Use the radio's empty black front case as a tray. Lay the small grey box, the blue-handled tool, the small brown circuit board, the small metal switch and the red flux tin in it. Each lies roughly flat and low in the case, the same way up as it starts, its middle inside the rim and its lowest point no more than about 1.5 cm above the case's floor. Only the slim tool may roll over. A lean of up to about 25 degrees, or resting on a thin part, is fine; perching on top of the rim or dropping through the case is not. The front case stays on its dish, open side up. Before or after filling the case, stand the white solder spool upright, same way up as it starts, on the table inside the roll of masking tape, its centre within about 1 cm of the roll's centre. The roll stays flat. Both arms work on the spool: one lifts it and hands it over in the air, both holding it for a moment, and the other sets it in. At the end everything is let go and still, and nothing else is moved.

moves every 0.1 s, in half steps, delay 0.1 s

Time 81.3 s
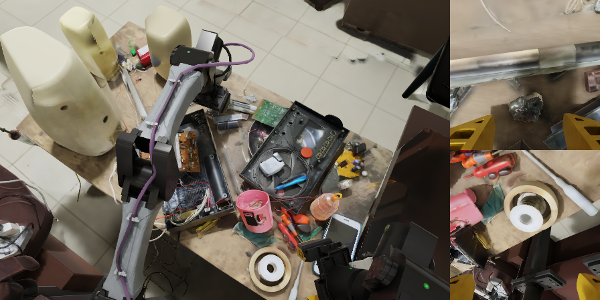C565 R537651256469593518520525405072 L489678373514596525591497459048

L497524512502494504500
L499530503
L499532498497496503500
L498538496495498502500
L499534498495498502500
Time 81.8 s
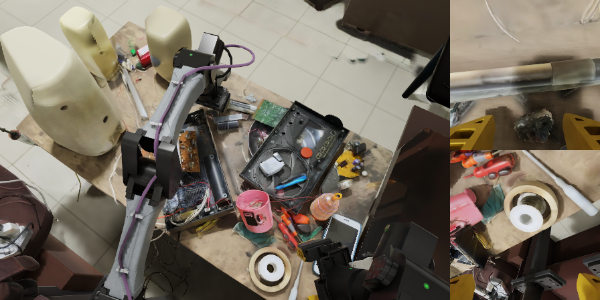C565 R537651256469593518520525405072 L488682374512596525592499461048

L501534497
L501526497
L500512496496498502500
L499508492
L497508488494498501500
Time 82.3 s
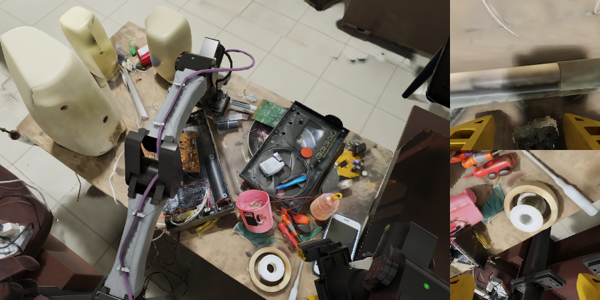C565 R537651256469593518520525405072 L488686374511597523592499461048

L496506482492498501500
L495506480490500502500
L495506480492500501500
L498508486492500501500
L499510487494500501500
L500512489
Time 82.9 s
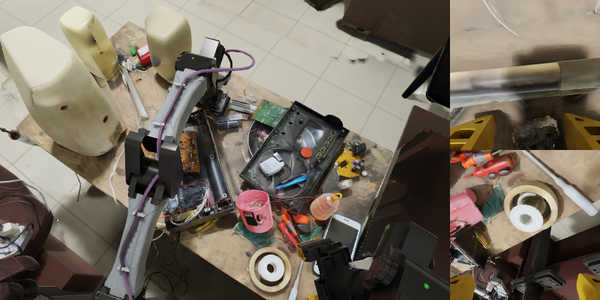C565 R537651256469593518520525405072 L488686374511597523592499461048

L500512489
L500512489
L498512490
L497510488
L499510487
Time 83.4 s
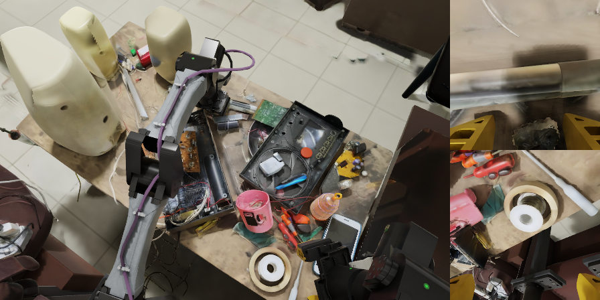C565 R537651256469593518520525405072 L488687374511597523592499461048

L499510487
L497510488
L497510488
L497510488
L498508490
L499506492
L500502496
hold
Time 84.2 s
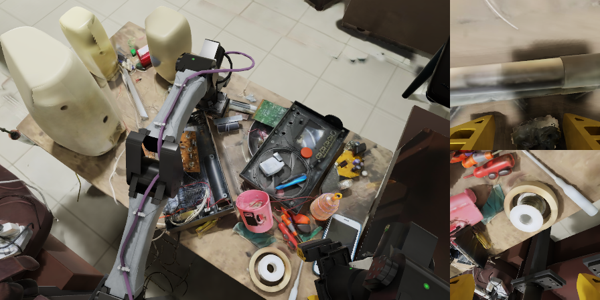C565 R537651256469593518520525405072 L488688373510597521592499462048

hold
hold
hold
hold
hold
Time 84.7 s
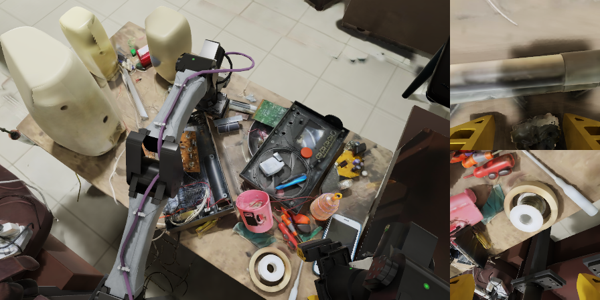C565 R537651256469593518520525405072 L488688372510598520592498462048

L499496503
L500496504
L502496504
L500496500
L498498496500500500500
L498498496
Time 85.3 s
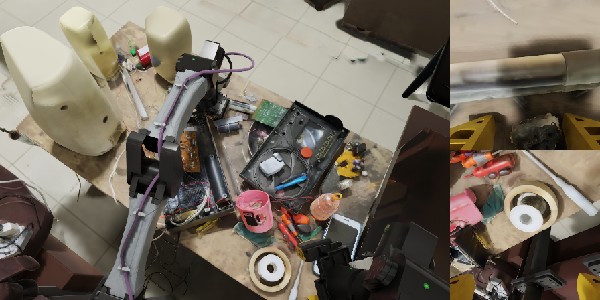C565 R537651256469593518520525405072 L487688372510598519592498462048

L498498496
L498498496500500500489
L498498496500500500489
L497498499501500502493
L494498501
L494498501
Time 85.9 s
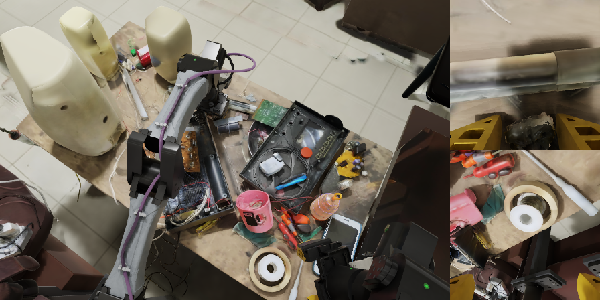C565 R537651256469593518520525405072 L488688371510598519592498461037

L494498501
L494498501500500500489
L494498501500500500489
L494498501500500500493
L494498501500500500494
L494498501500500500494
L494498501500500500468
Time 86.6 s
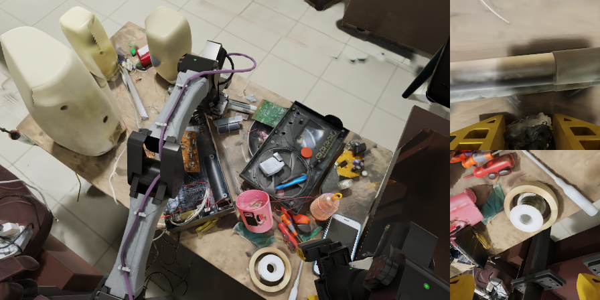C565 R537651256469593518520525405072 L489688371510598519592498462032

L494498501
L494498501
L494498501
L494498501
L494498501
L494498501
L494498501
L494498501
L494498501
L494498501
L494498501
L494498501
L495488502503500501490
L496478506504500500490
L499460507508500499490
L500440509512500497490
L500420511515500495490
L502400514520500495490
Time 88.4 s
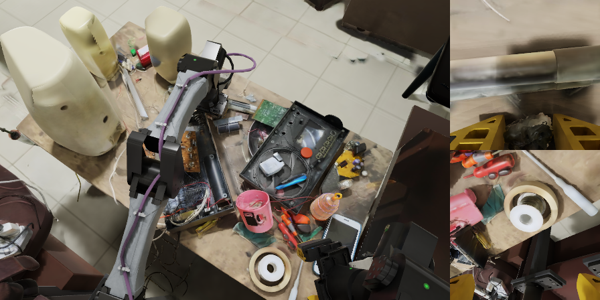C565 R537651256469593518520525405072 L488688371510598518592498462032

L506382519525500493490
L511368519527500492490
L520368511528516489490
L530376504528532489490
L554392489525540488490
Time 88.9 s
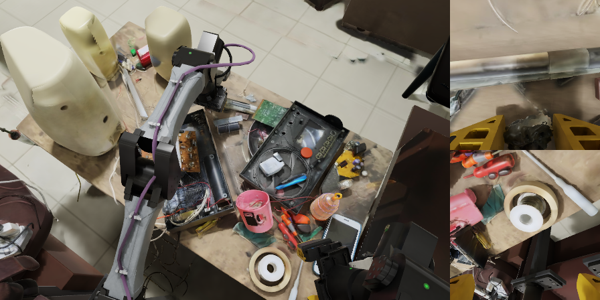C565 R537651256469593518520525405072 L487678371511597523591499459032

L582404483525544487490
L597414482524542485490
L617422478526542484490
L623424475525540482490
L620424474524536480490
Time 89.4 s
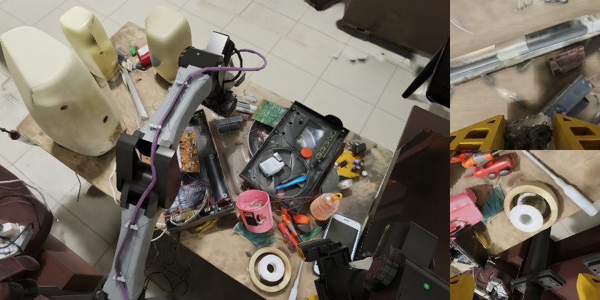C565 R537651256469593518520525405072 L498674363517596521580499440032

L597420491524528480490
L594422490524526480490
L599426486524526480490
L608428477524528480490
L599426481522526481490
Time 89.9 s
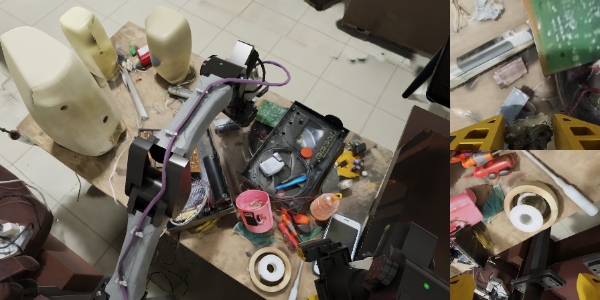C565 R537651256469593518520525405072 L512674357522595521571499429032

L604428482523526478490
L602430482523528478490
L610432476523530478490
L596430483521526479490
L602438478521530478490
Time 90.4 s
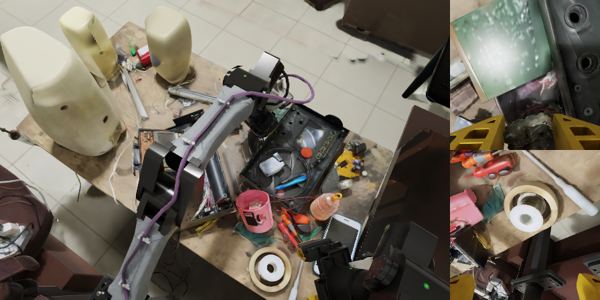C565 R537651256469593518520525405072 L526674350527594520560500420032

L598444480521532478490
L597450480519532478490
L587452483517528479490
L577464485513520481490
L567474492510514482490
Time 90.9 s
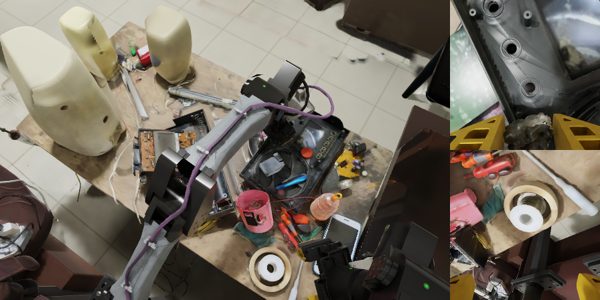C565 R537651256469593518520525405072 L536673345532593519548501413032

L557484496509510485490
L554488498507508486490
L550494499505508487490
L545500502504506489490
L541506503502506490490
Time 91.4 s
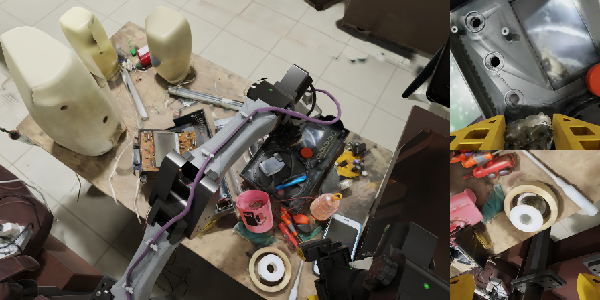C565 R537651256469593518520525405072 L538674344533592519547502412032

L542502505503506488490
L542496505503506488490
L543492507505506487490
L543490507505506487490
L543486507507506486490
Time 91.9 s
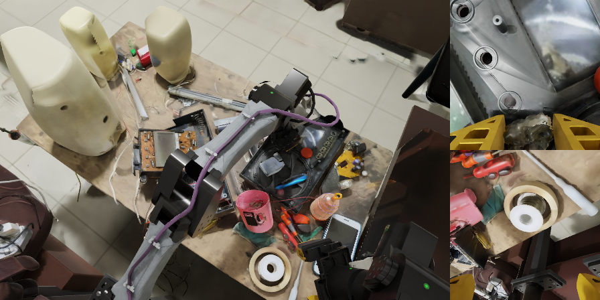C565 R537651256469593518520525405072 L538677344532593517547500412032

L543486507507506486490
L543486507507506486490
L543486507505506487490
L543486507505506487490
L537486505506504489490
L527488501505504491490
L516488501504502494490
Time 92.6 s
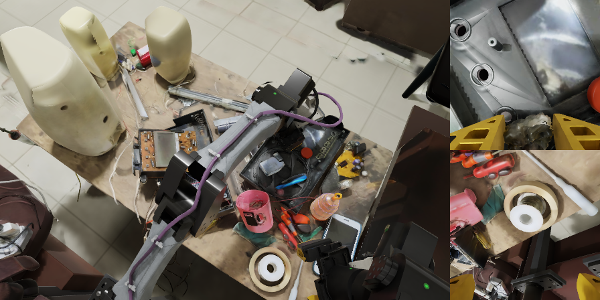C565 R537651256469593518520525405072 L543677344536592518545500410032

L506490504
L498492505
L497494503
L497494503
L497494503
L497496503
L496494502
L498494501
L498494501
L498494501
L500494500
L500496500
L500496500
L498496501
L498496501
L498496501
L498496501
L500496500500500500514
L500496500500500500508
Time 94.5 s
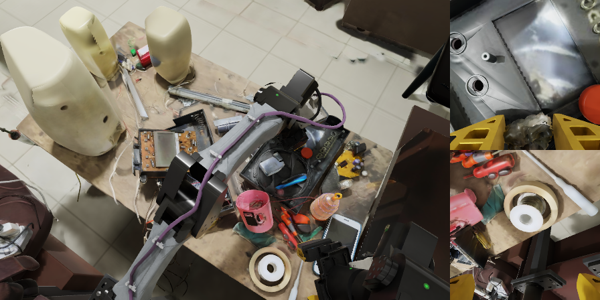C565 R537651256469593518520525405072 L544677344537591518544500410032

L500496500500500500507
hold
hold
hold
hold
